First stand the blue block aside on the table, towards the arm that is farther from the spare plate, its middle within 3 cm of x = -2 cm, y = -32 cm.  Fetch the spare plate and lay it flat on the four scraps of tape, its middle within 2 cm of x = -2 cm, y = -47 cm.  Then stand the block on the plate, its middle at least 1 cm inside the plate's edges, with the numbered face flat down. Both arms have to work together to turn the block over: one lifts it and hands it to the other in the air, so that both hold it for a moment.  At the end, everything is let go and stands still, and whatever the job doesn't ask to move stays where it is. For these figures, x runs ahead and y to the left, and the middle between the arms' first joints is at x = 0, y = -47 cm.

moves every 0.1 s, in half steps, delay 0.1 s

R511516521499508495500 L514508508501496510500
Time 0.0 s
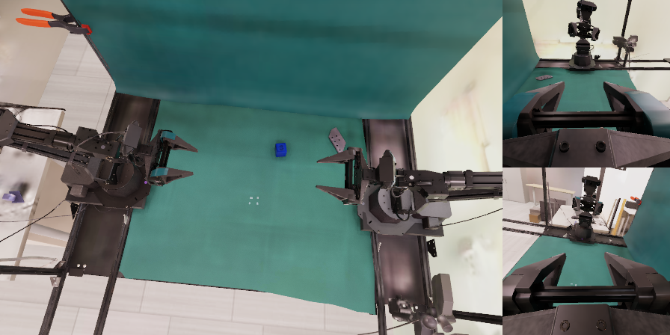C568 R549685318400503508507484598061 L465685327599503490490497401062

R523530539496516488500 L525518517503492518500
R532542559493526484500 L538518525504490524500
R535546566492530481500 L545512527503490525500
R531542556493526484500 L539508524503492523500
R532542555492526481500 L541510525503492525500
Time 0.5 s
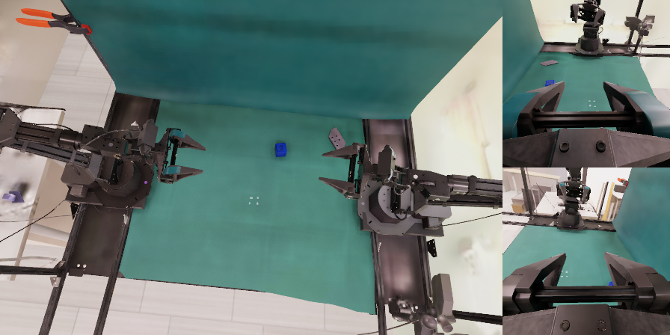C568 R554692328403513521519486597061 L471691331598521496497498400062

R535544558489528479500 L548512529502490527500
R528536547491524483500 L539506524501492522500
R529536548490524482500 L543508526502492524500
R532542555487528478500 L551512531501492529500
R525532543489522484500 L541504525502494520500
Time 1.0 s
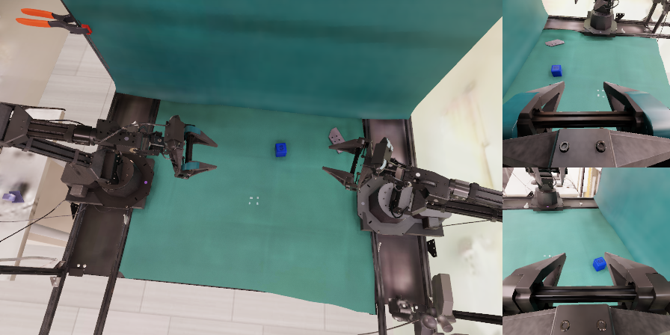C568 R561700338412528537535489593061 L479698337591542503504499400062

R524530545487524483500 L545504527501494522500
R527534549485526479500 L554510530500492528500
R520524540489520484500 L542506523500494519500
R520518540489520484500 L545506527499494521500
R521522543485522482500 L554508530500494523500
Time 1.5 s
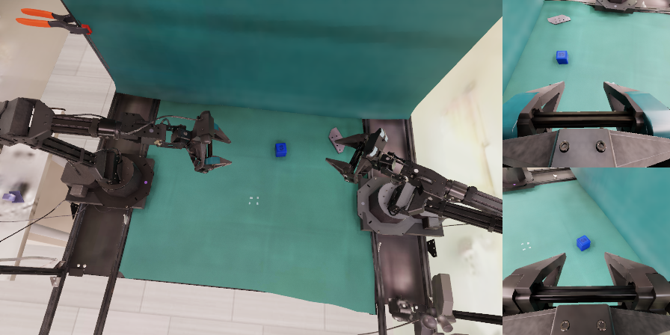C568 R567709348424544548550492586061 L489704343579560507509500400062

R518518536488518486500 L545504527499494521500
R518518539486520485500 L547506531499494521500
R518520539484520484500 L557508534498494522500
R518516536486518485500 L551506531498496520500
R518516536486518485500 L553504532498496520500
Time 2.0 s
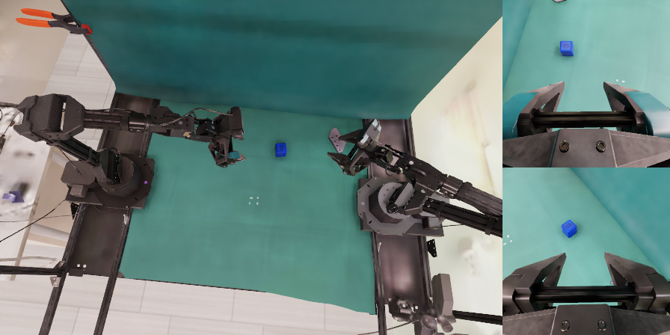C568 R572715355438559552561494579061 L499711350564576509513501401062

R517516538484518484500 L559506533498496522500
R517518538483518485500 L558506532499496521500
R518516539483518485500 L558506535499496518500
R518516539482518484500 L562506537498496520500
R518516536483518485500 L561504539497496517500
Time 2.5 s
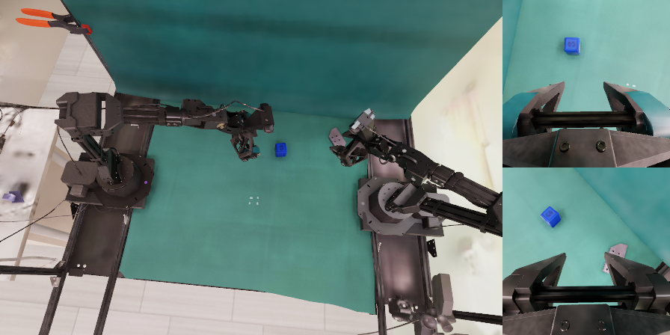C568 R577720362454573550571496571061 L510719357547588509516501401062

R519518537482518487500 L562504537497498517500
R519518537480518486500 L562506537497498517500
R519516537479518488500 L560504536496498514500
R520522540478518487500 L555512533496498514500
R523526544476520486500 L554516530496500514500
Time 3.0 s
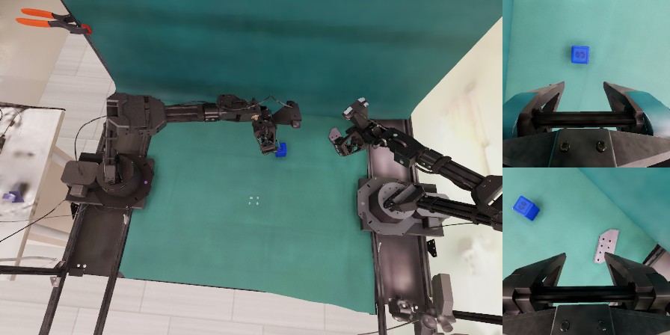C568 R581726369470585543579498561061 L523728365530595506518501402062

R518516536481516489500 L540504522498500511500
R518522536479516488500 L527500514498502508500
R521528543473518486500 L521500508498502508500
R524538545470520484500 L514500504498502508500
R522536541472518485500 L509490501500502504500
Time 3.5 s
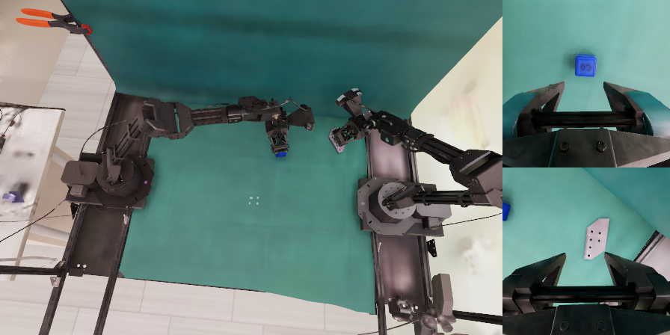C568 R586734376485595527586499550061 L528739369516599502518500402062

R515528530478512489500 L509476501
R508522521484508492500 L509466501
R506520518485506493500 L509460501501502494500
R505518515487506494500 L509456501502502492500
R503512514489506496500 L509458501502500492500
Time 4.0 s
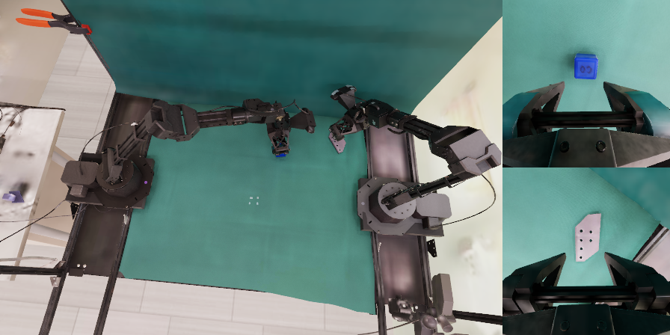C568 R589743380496599511590499544061 L528743369511599501518499402062

R503506511493504496500 L509456501502500492500
R501504510495502497500 L509456501502500492500
R502506508495502497500 L509458501502500492500
R500506507492502498500 L509458501502500492500
R500506507492502498500 L509456501502500492500
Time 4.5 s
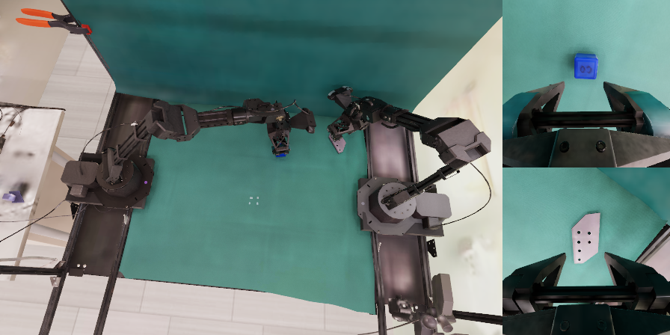C568 R590747381500600503591499542061 L528743369511599501517499402062

R499500509 L509456501503500490500
R499494509 L509456501503500490500
R500490507 L509456501501500491500
R500490507 L507456500502500492500
R500490507 L507456500502500492500
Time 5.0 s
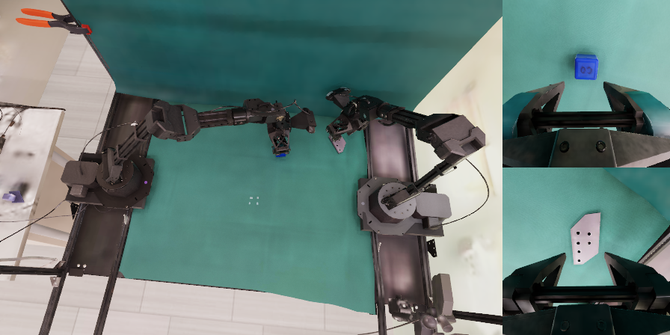C568 R590748381502600499591499542061 L529743369511599501517499402062

R499488509 L507456500502500492500
R500490507 L507456500501500491500
R500490507 L509456501503500490500
R500490507 L508456502503500490500
R500490507 L507456500502500492500
R500492504 L505456499502500492500
R498492503 L507456500502500492500
R498492503 L507456500502500492500
R498492503 L507456500502500492500
R498492503 L507456500502500492500
R498492503 L507456500501500491500
R498492503 L507456500501500491500
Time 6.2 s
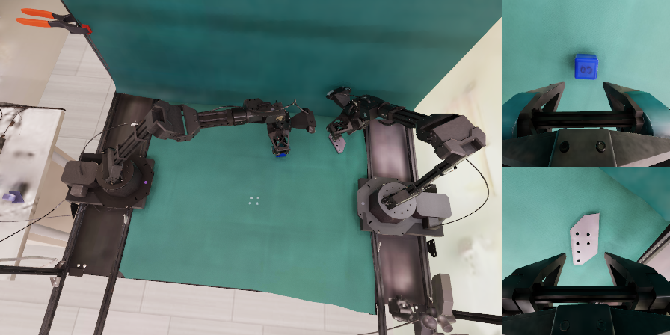C568 R590748381501600499591499541061 L529743369511599501517499402062

R499494502 L508456498502500492500
L507456500502500492500
L507456500503500490500
L509456501503500490500
L508456498502500492500
L505456499502500492500
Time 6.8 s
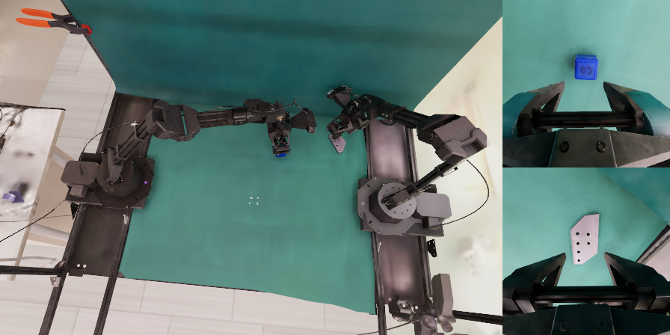C568 R590747381501600500591499541061 L529743369511599501518499402062

L507456497502500492500
L508456498502500492500
L508456498502500492500
L511486497501506491500
L514510497501512491500
L512510496502510492500
L511508497502506492500
